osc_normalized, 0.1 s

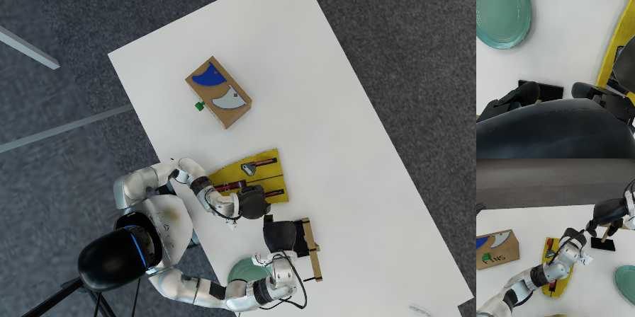R 318 -154 192, -14 -20 -97, 11 97 -22, 35, tips -24 60 122, -25 110 123, -53 48 55. L 305 -40 103, 6 7 -100, 74 -67 0, 40, tips 27 56 122, 30 112 119, 58 47 55. Camera 298 64 1049, 2 4 -100, 92 -40 0

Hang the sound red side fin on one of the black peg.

[0.000, 0.000, 0.000, 0.000, 0.000, 0.000, 0.33, 0.000, 0.000, 0.000, 0.000, 0.000, 0.000, 0.000, 0.000, 0.000, -0.005, 0.005, 0.034, -0.005, 0.001, -0.048, 0.04, 0.000, 0.000, 0.000, 0.000, 0.000, 0.000, 0.000, 0.000, 0.000]
